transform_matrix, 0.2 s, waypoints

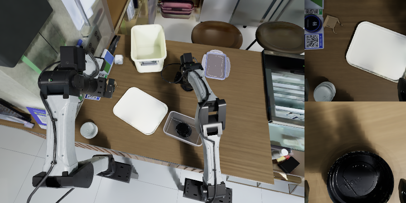R 533 -68 34, 32 -6 -95, -18 -98 0, 98. L 273 277 320, 49 1 -87, 1 -100 -1, 98. Camera -11 -10 873, 42 13 -90, 22 -98 -4
right matrix: 0.932 -0.176 0.317 0.533 -0.166 -0.984 -0.057 -0.068 0.322 0.000 -0.947 0.034; gripper: 0.098
left matrix: 0.873 0.015 0.487 0.273 0.009 -1.000 0.014 0.277 0.487 -0.008 -0.873 0.320; gripper: 0.098

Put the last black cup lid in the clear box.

right matrix: 0.939 -0.176 0.295 0.529 -0.163 -0.984 -0.069 -0.074 0.302 0.017 -0.953 0.018
left matrix: 0.873 0.015 0.487 0.273 0.009 -1.000 0.014 0.277 0.488 -0.008 -0.873 0.319
